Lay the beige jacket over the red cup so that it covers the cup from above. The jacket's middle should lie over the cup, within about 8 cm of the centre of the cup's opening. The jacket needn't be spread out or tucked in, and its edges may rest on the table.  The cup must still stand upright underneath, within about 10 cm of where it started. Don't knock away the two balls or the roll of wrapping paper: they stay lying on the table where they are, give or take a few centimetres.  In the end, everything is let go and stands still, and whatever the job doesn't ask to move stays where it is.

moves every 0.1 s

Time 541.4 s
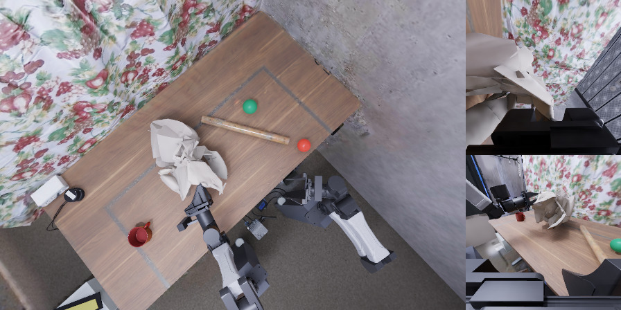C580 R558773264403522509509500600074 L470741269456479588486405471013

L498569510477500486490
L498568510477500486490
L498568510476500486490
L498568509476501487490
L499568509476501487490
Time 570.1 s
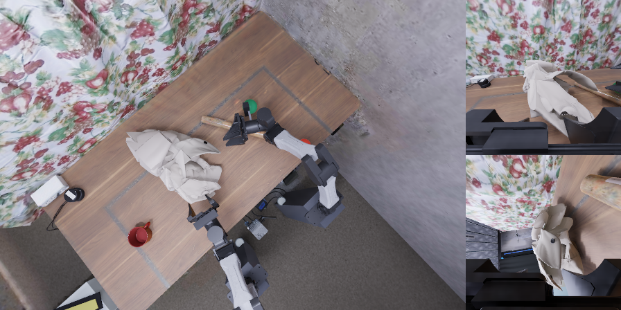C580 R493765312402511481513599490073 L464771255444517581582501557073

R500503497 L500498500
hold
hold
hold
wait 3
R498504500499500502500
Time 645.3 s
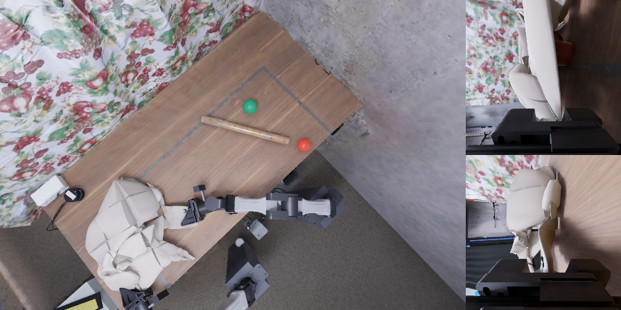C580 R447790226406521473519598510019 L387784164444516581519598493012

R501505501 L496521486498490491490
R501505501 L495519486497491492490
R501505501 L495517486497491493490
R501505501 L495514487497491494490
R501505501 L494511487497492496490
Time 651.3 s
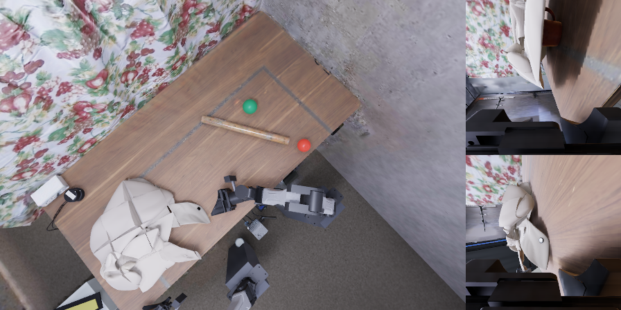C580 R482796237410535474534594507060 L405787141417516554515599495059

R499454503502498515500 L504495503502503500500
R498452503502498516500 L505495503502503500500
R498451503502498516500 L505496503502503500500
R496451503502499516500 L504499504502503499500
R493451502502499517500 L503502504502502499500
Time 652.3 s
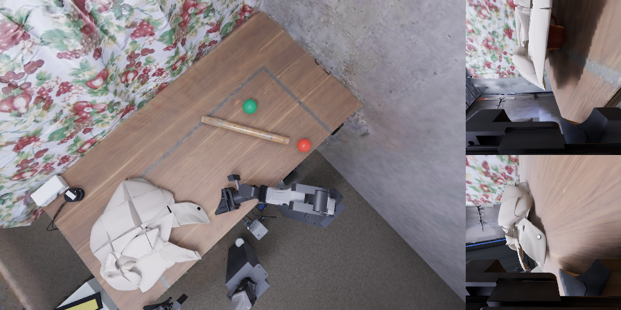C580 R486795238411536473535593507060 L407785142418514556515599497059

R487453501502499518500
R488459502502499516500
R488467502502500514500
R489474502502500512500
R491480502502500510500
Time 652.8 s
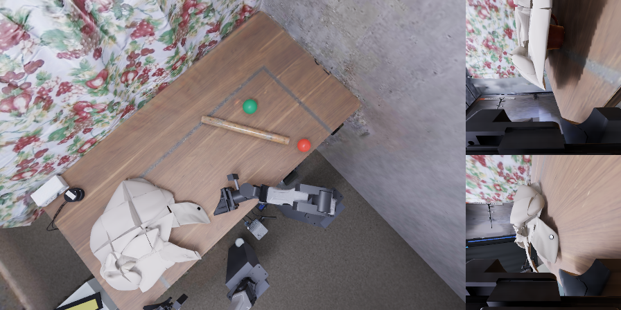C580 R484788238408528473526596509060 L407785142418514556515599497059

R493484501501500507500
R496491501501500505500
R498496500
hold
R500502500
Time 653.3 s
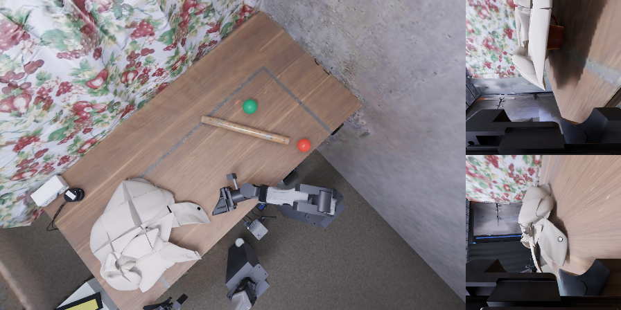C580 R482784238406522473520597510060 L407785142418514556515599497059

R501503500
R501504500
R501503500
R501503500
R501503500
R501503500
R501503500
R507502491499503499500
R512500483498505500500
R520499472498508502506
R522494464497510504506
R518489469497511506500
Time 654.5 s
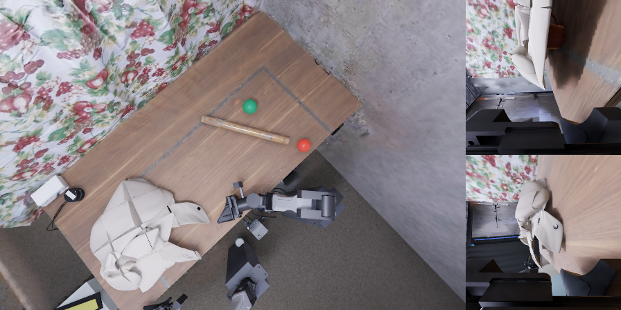C580 R489786228406523476522597507067 L407785142418514555515599497059

R511486472497513507500
R505486473498516508500
R503488476498516507500
R499492473498516506500
R493495476498517506500
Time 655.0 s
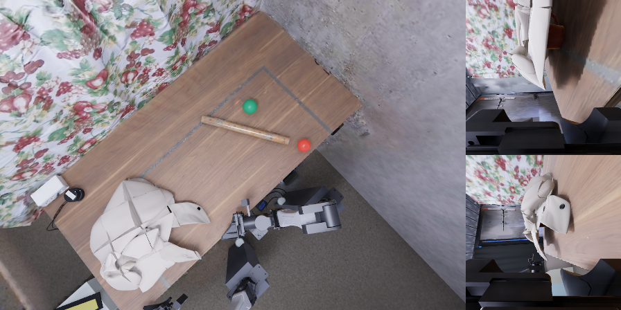C580 R492782212402516486516599504067 L407785142418514555515599497059

R491499482498516504500
R484505479498516503505
R478508479499516502505
R479508483499514502500
R481509482499513501500
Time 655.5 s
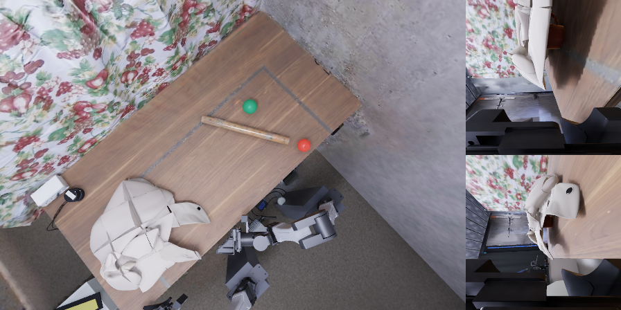C580 R486781200401510498510599501072 L407785142418514555515599497059

R483512486500512500500
R483515486500512499500
R487517487501509498500
R490519490502508497500
R493520493502507496500
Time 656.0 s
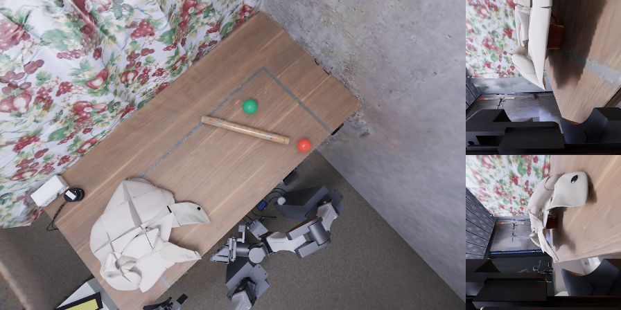C580 R480781193400506508506600499072 L407785142418514555515599497059

R494520494502506496500
R495520494502505496500
R496520493502505496500
R496520493502504496500
R496519492502504496500
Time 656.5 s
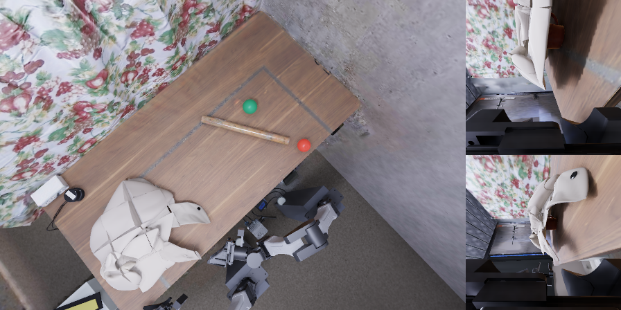C580 R477781191401505512505600499072 L407785142418514555515599497059

R497519494502503496500
R499519497502503495500
R501519499502502495500
R501519499502502495500
R501517498502501496500
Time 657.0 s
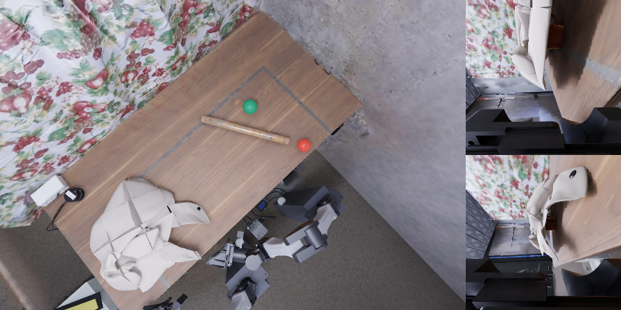C580 R476782190401506514506600499072 L407785142418514555515599497059

R501517498502501496500
R501515498502500497500
R501511498
R500505499
hold
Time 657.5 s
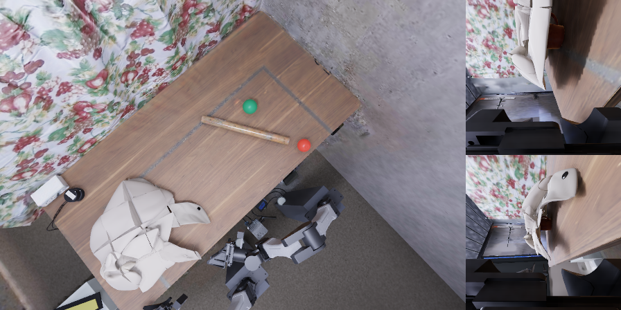C580 R477787189402509515510600501072 L407785142418514555515599497059

R500497500
R500498500
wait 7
R492499502 L497499503501504500500
R485499503 L494498507502507501500
R477499505 L492498512503511501505
R473501508 L492499517505514500505
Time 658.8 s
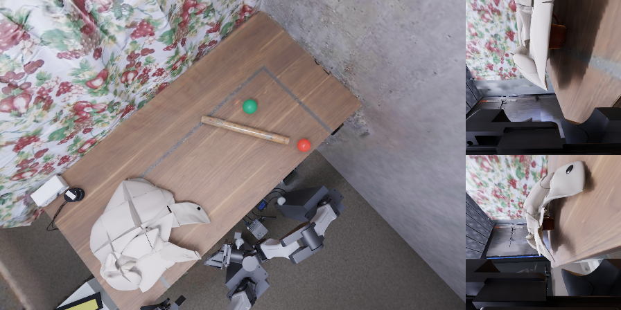C580 R473784189401507515507600499072 L404784142420512559512599496062

R472505510 L493499520506515500507
R473510509502500497500 L492498522506516500500
R475511507502499497500 L493498525507517500506
R476511507503499497500 L493497525506518501500
R475508510503500498500 L492495527506518501505
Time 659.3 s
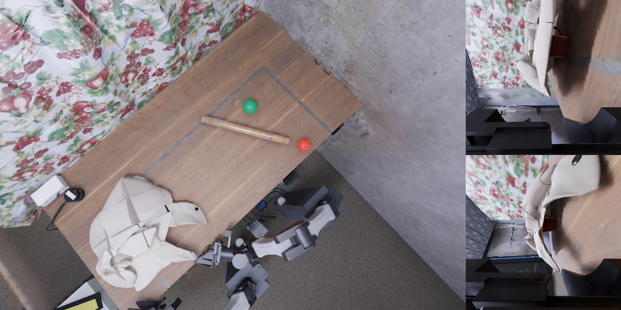C580 R463785190401506513506600498072 L399783147431507572511599501070

R474505512 L490495529506517501500
R474504512502501499500 L489494532505514501500
R476505512 L488496533504510500500
R483508510503500498500 L493496524502507500500
R490510508503500497500 L493497520501504500500
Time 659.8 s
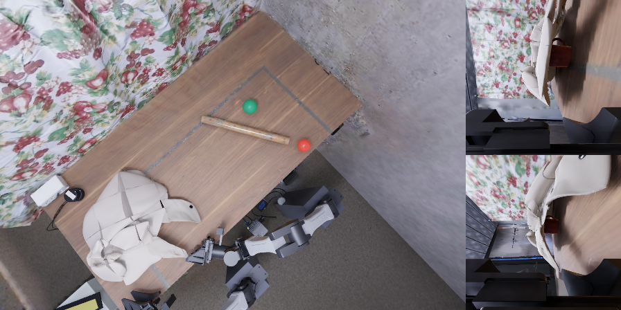C580 R455783193401503514503600498072 L394782157442502581509600504071

R496511506503500497500 L492498515
R497510504503501497500 L492500515
R497509505502501497500 L493502514
R497509505502501497500 L494503511
R498508504502500497500 L494503508
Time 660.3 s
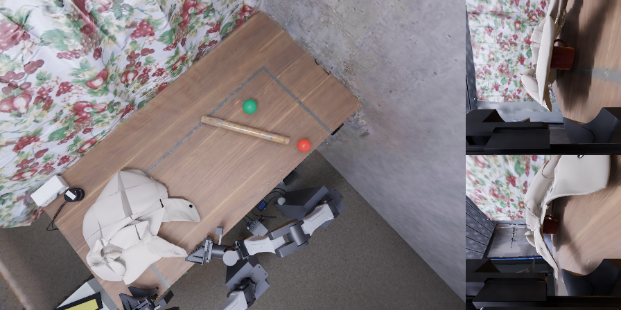C580 R454785193401504514504600499072 L391781162443502582508600504071

R498506504 L493502508
R498503504 L493502510
L494503511
R501499497 L495504509501500497500
R501498496 L497505506501500497500
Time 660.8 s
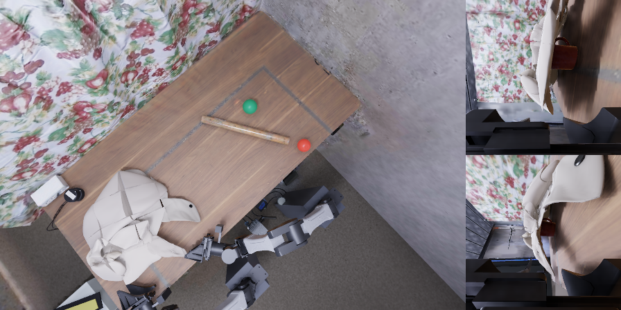C580 R453787195401506515506600501072 L389780165443501582507600503071

R501498497 L498505503501500497500
R500498499 L499506502501500496500
L500506503502500496500
L500506502501500496500
R500498499 L500505502501500497500
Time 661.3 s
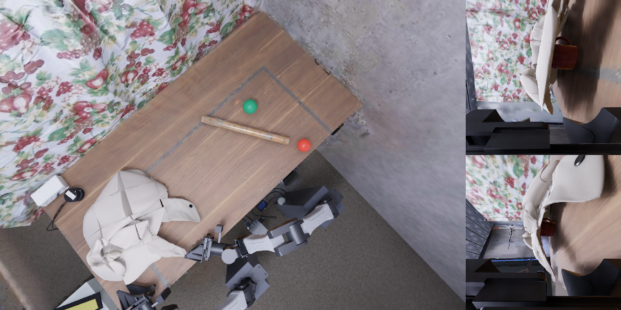C580 R453787195401506515506600501072 L389781165443502582509600504071

R500498499 L500504503
L500502502
hold
hold
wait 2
R508499498 L501496501497501500500
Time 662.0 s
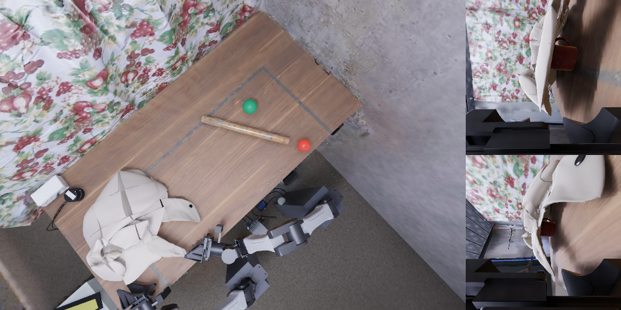C580 R453786195401506515506600501072 L389782165443503582511599504071

R516499496 L502492504495502499500
R525500495500500499500 L504487507492502500500
R532498493 L505475511489503503500
R536485494 L506472517490503505500
R539483495498501501500 L507477520492503504500
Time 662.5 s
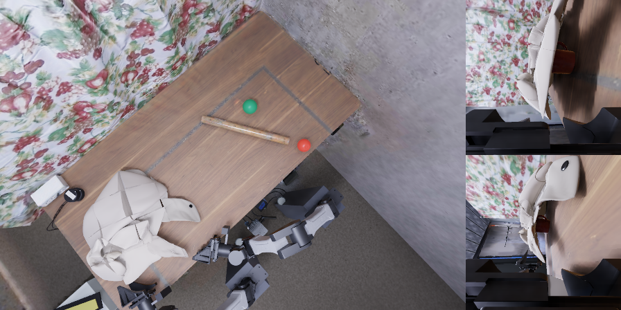C580 R463791192401510513510599503070 L390779169446510583514599497071

R538480499498502502500 L507486519494501503500
R534478503497503503500 L508492516496500502500
R527474505496503504500 L508493511497499502500
R521473506496503505500 L507492508498499503500
R517474505496503505500 L506490504498499503500
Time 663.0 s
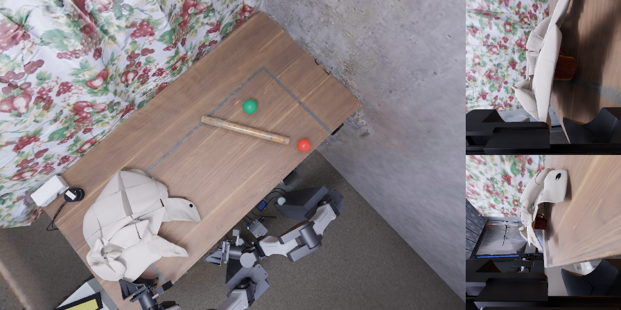C580 R474790191402512513513599504070 L392780174446514583515599494071

R516477505496503505500 L505488503499500504500
R515479504496503504500 L505487502499501504500
R515480504496502504500 L505487502499501504500
R514480504496502504500 L505487502499501504500
R514479504496502504500 L505487502499501504500
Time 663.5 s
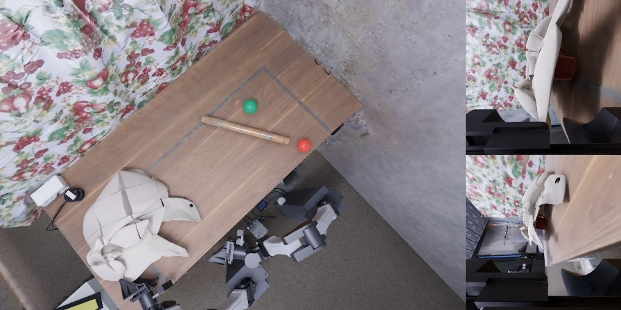C580 R478789191402512513513599504070 L392780175446514583515599493071

R513479504497502504500 L504489502499501504500
R510480504497502504500 L503493502499501503500
R507481504497502504500 L502498502
R505482504497502504500 L501500502
R505483504497502504500
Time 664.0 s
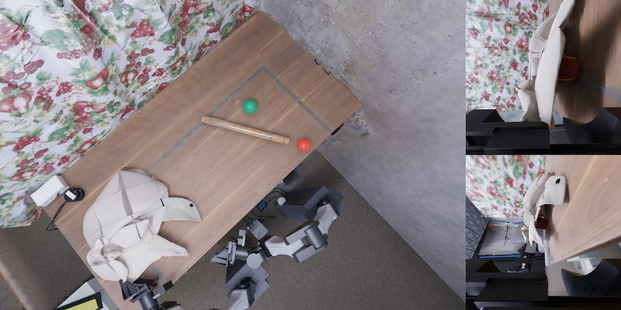C580 R480788191402512513513599503070 L393777175446513583513599492071

R505483504497502504500
R505483504497502504500
R504484503497502503500
R502488502497501503500
R501495501
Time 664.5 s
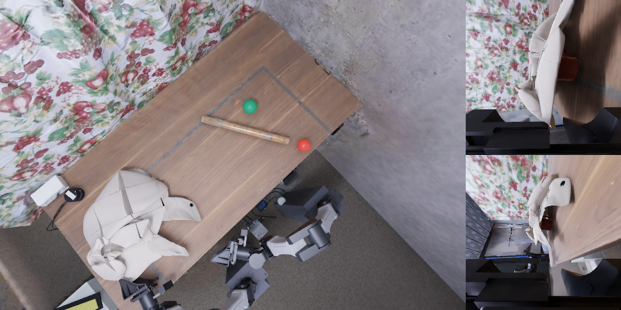C580 R480783192401509515509600501070 L393777175446513583512599492071

R501502501
R501505501
R500505500
R500504500
R500504500
R500503500
R500503500
R500503500
R500503500
R500503500
R500503500 L502500502
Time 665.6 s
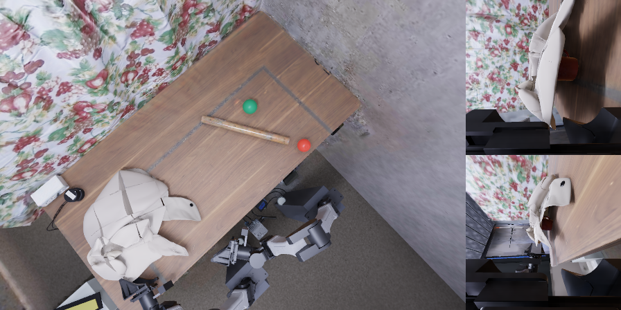C580 R481783192401508515508600500070 L393777175446513583512599492071

R500503500 L504500504
R500503500 L504500504
R500503500 L503501503500499500460
R500503500 L501500501500499500460
R500503500 L501499499500499500460
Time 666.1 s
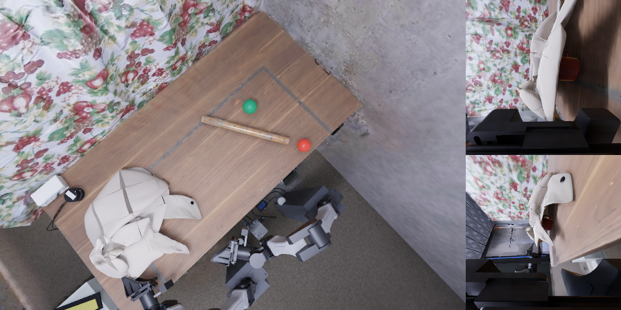C580 R481783192401508515508600500070 L393776177447512584509599492038

R500503500 L501504499501499497462
R500503500 L502509499501499495477
R500503500 L502509499501499495484
R500503500 L502509499501499496488
R500503500 L502508499501499496488
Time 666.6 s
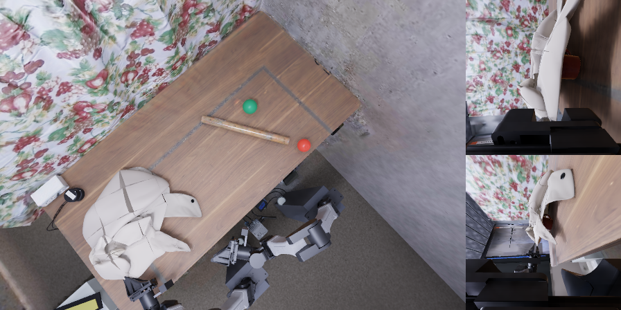C580 R481783192401508515508600500070 L393775176446511583508599492012

R500502500 L501507500501499496488
R500503500 L501506500501499497490
R500502500 L500505500
R500502500 L500504500
R500502500 L500503500
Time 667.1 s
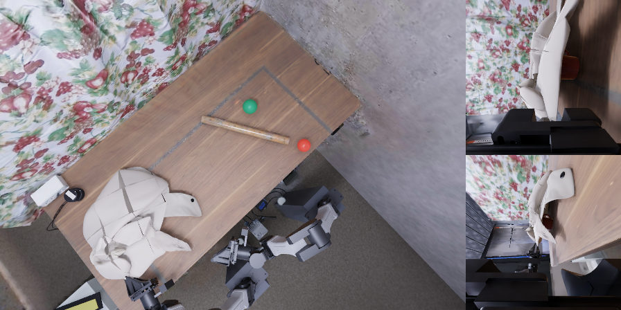C580 R481783192401508515508600500070 L394776176446512583510599493012

R500502500 L500502500
L500502500
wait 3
L501502497
L502504493502500501490
L504506490502500502490
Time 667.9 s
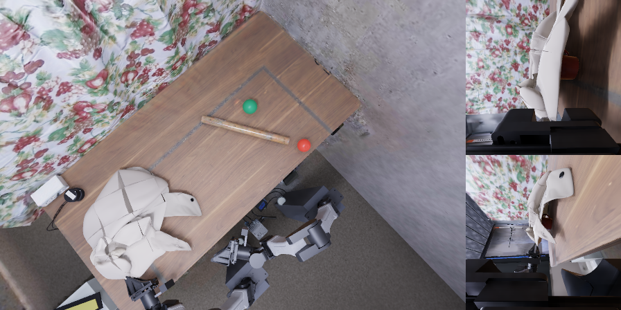C580 R481784192401509515509600500070 L394776176445512583511599493012

L505506487503501502490
L505506486503501503490
L505505485504501503490
L503502488502501504490
L502498489502502504490
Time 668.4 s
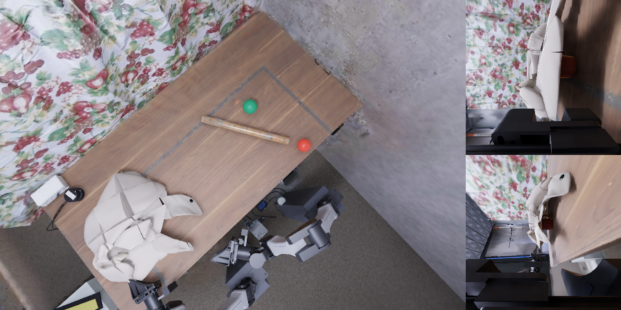C580 R481784192401509515509600500070 L396780172445509583512599497012

L502495490501502505490
L502495489501502506490
L503495488501502506490
L503495486501501506490
L503495485501501506490
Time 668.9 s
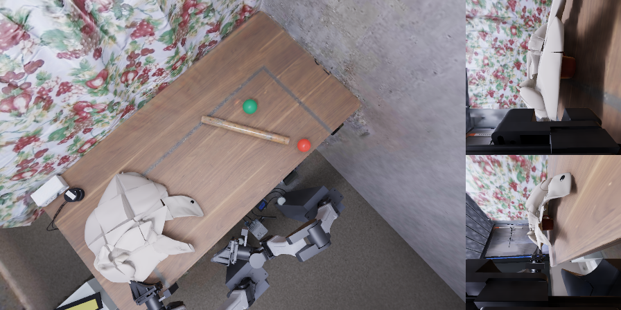C580 R481784192401509515509600500070 L397781171446507584511599499012

L502495487501500505490
L501494489500500505490
L500494491500500505490
L499494491499500505490
L499494491499500505490
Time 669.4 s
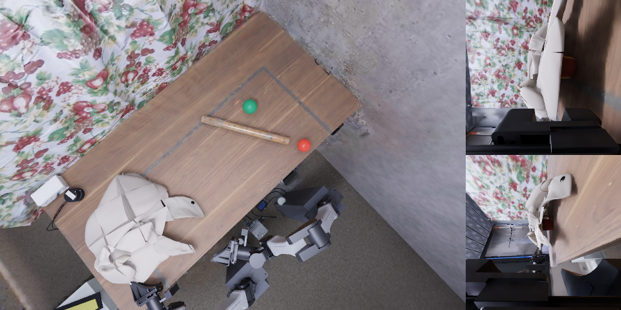C580 R481784192401509515509600500070 L397781170446505584510599501012

L499494491499500505490
L499494492499500504490
L499495494499500504490
L498495497
L497495498
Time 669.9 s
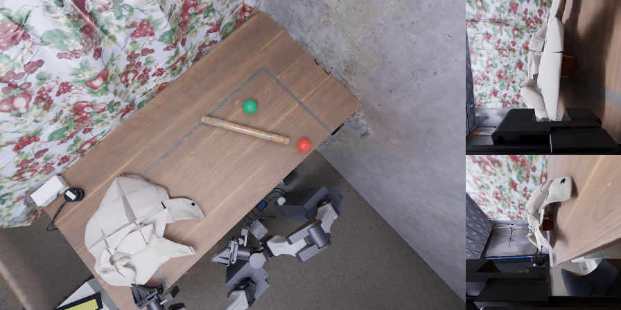C580 R481784192401509515509600500070 L398781168446504584508600500012

L497495499
L498495499
L498496499
L498496499
L498497499
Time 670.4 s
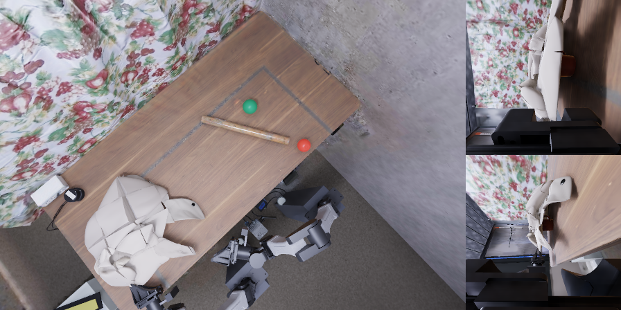C580 R481784192401509515509600500070 L398780168446504584507600500012

L499497500
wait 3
L500499495
L501500491
L502500487
L502500485
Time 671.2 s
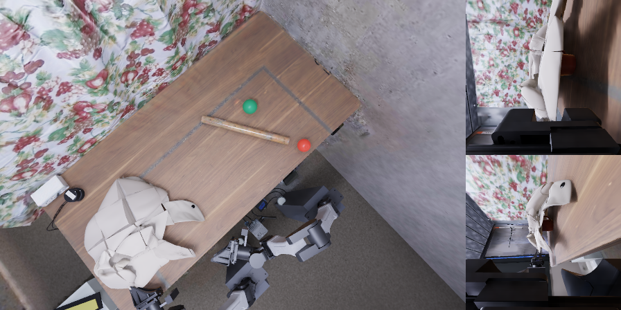C580 R481784192401509515509600500070 L398780165446503584507600500012

L501501490
L501502493501501500490
L502503494
L502503494
L503502493
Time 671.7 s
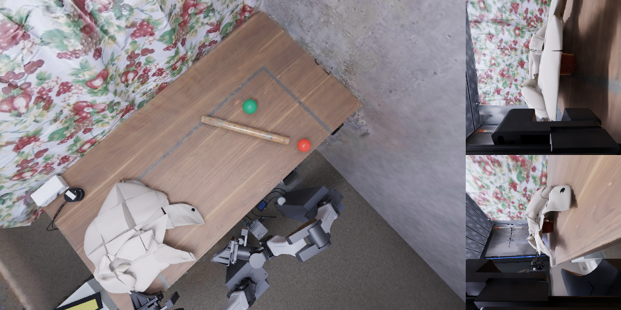C580 R481784192401509515509600500070 L398780161445503584506600501012

L502501492
L502501492
L502501495
L502502498
L501502501
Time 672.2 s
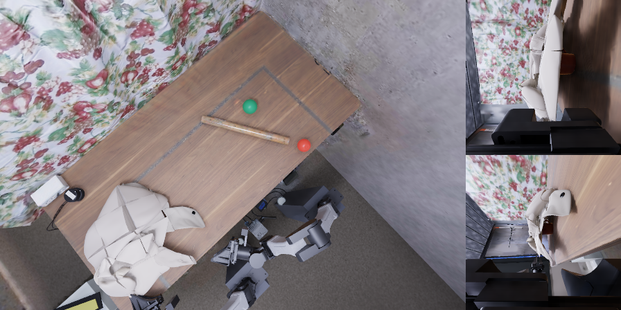C580 R481784192401509515509600500070 L398780159445502584505600501012

L501502502
L501502502
L501502502
L501502502
L501502502
L501502502
L501502502
L501502502
L501502502
L501502501
R499499500504499499500 L501502501
R498497499507497498500 L501502501
R496494499512495497500
R495489498516493496500
R493482498519491496500
R491473497520490497500
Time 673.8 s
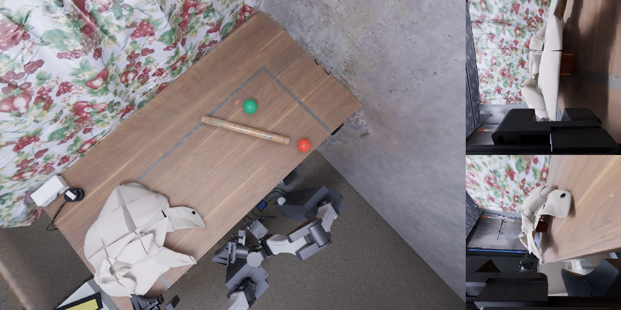C580 R481788193402516510518597519070 L399780159446502584506600501012

R490465495520489499500
R490465494520489499500
R492469494521488498500
R493474495522488497500
R494475496523488496500
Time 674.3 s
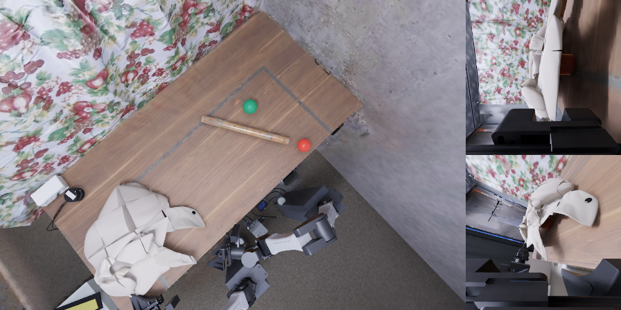C580 R478783191402519502519589542070 L399780159446502584506600501012

R494474497523489496500
R494472497522489496500
R494471498522489497500
R494473499522489497500
R494474500522489497500
